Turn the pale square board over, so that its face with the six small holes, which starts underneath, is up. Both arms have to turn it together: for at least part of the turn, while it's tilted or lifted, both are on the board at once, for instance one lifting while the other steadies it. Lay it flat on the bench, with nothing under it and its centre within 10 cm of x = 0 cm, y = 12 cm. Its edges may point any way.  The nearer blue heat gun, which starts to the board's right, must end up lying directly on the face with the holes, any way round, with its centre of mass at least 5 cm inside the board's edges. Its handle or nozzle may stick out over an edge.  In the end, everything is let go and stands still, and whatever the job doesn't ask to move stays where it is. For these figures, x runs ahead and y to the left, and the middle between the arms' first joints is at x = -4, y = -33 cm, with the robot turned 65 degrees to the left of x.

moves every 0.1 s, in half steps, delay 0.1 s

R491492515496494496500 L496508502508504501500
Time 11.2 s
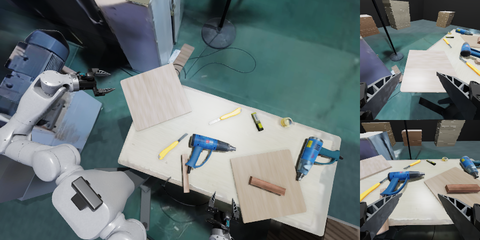C579 R552715208529561574593501463082e475676110 L413712346576558530538499408083e318688265

R479486530495488493500 L492518505518506500500
R465474553491480489500 L486534505526508500500
R456468564487476485500 L482542504534512503500
R449460578486470481500 L480548504538514503500
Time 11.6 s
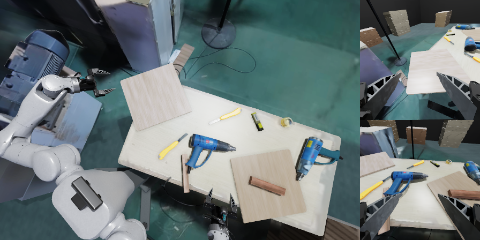C579 R547711215525563573596494472082e478675111 L411715348578552536533515407083e317688262

R444458583484468480500 L475552506540514502500
R442456587484468480500 L473556510542514502500
R442456589486468479500 L473556510542514502500
R442456589486466479500 L475554510540514502500
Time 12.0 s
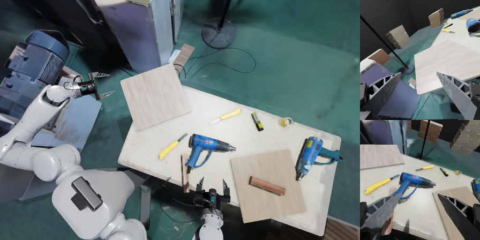C579 R537704230519569570598479493082e490673117 L407724350582540542521546414083e317690256

R442456587486466479500 L475552512542514502500
R442454589486466481500 L477552512542514500500
R440454589484466480500 L477552512542514500500
R442454589486468479500 L477550512542514500500
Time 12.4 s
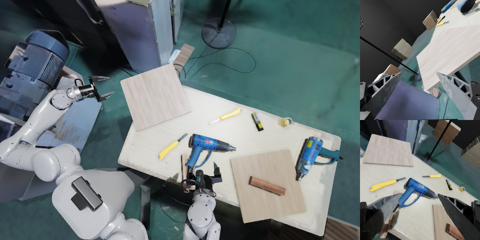C579 R526696246514574566593467518082e506667130 L403734352587527542511573432083e318695255

R442454589486468479500 L477548514542514500500
R442454587484466478500 L477550516544512500500
R442452587486466479500 L478548516544512500500
R442450587486468479500 L480544516542512498500
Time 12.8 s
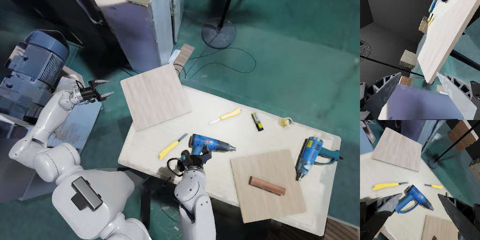C579 R515687263511580560580458542082e518657150 L398744353591515538502591459083e324706257

R442454587484468478500 L480540520543512496500
R447460578486472481500 L481546510542518502500e513488579
R454464570487476483500e477416584 L479548506542518502500e525494583
R465472551491482487500e473430560 L481540506536516503500e526494575
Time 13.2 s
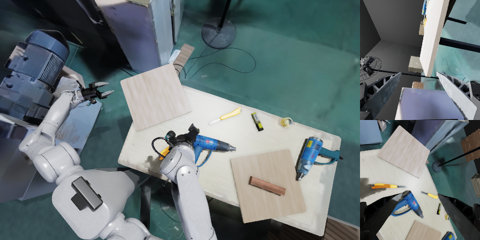C579 R504679279509584553564454562082e519643171 L395751356594504534502599485083e329711265

R479476536495488488500 L486532503528514502500e524492566
R488488519497492494500 L493518505514506503500
R497496508 L500508504
hold
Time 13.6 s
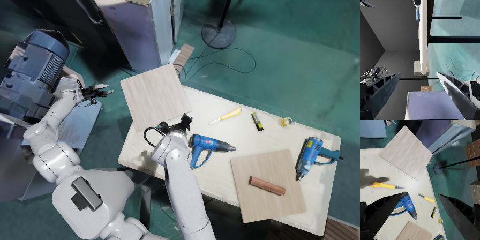C579 R500676285510586550556453568082e516634179 L393756357596500528500600500083e333710274

hold
hold
hold
L512504503500500500483
L526508506500500500483
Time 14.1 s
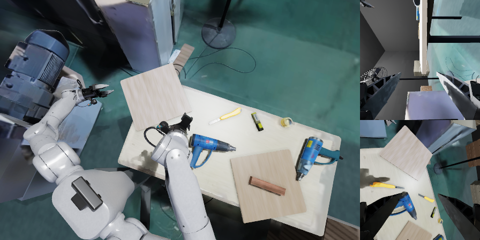C579 R500676285510586550556453568082e516634179 L393756357596501528499600500075e333710275

L545512510500500498491
L557516511e518508520
L567514516e522508524
L571518516
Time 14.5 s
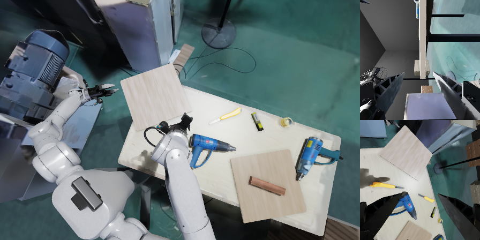C579 R500676285510586550556453568082e516634179 L404759360596500529500600500067e337713277

L567506518
L559504515
L545502512
L533502509e511498517
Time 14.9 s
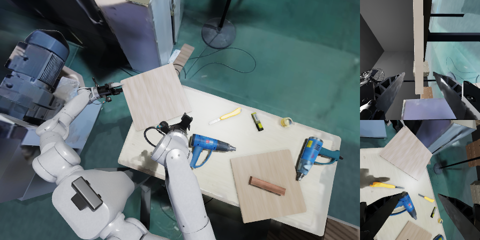C579 R500676285510586550556453568082e516634179 L414761363596500528500600500067e341715280

L518502506e501492512
L506504499
hold
hold
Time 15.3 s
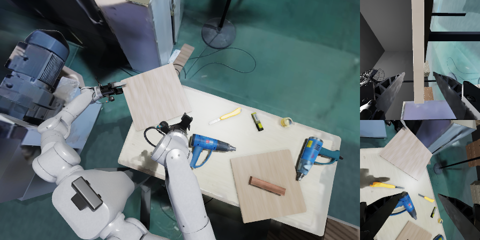C579 R500676285510586550556453568082e516634179 L417761364596500528500600500067e343715282

hold
L500500502500498500460
L500500502500498500460
L500500498500500500460
L500500498498500500467
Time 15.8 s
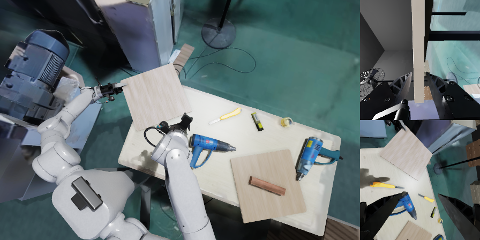C579 R500676285510586550556453568082e516634179 L417761364596500529500600501027e343715282

L500500498498500500479
L500500498500500500484
L500500498500500500484
L500502498500500500484
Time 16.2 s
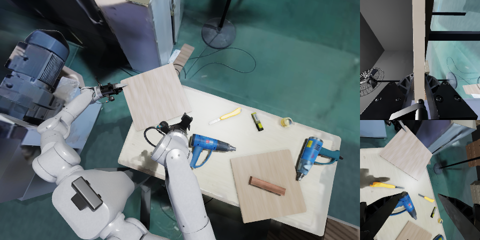C579 R500676285510586550556453568082e516634179 L417761364596500529500600500016e342714281

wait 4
L500484498497500506490
L502468498495500512490
L502440496494500520490
L503424494492500523490
Re491484493 L505412488492500527490e429382506
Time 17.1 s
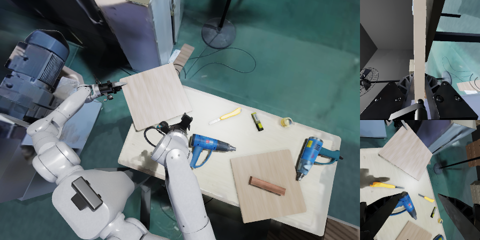C579 R500676285510586550556453568082e516634179 L418753364595511531490599495017e334707279

Re489482493 L510408483489498531490e438380501
L520406474489498533490
L521410468489496531490
L521412462487494531490
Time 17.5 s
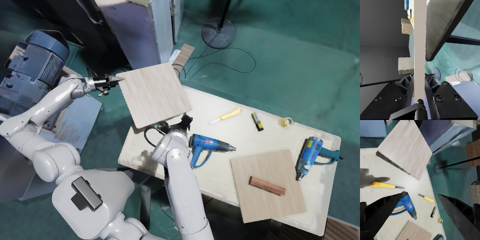C579 R501676285510586550556453569082e514631178 L420735362588534533470594485017e323689278

L523412462485490529490
Re489482493 L527414462485488529490
Re487480493 L529418462488488527490
L533422463488488527490
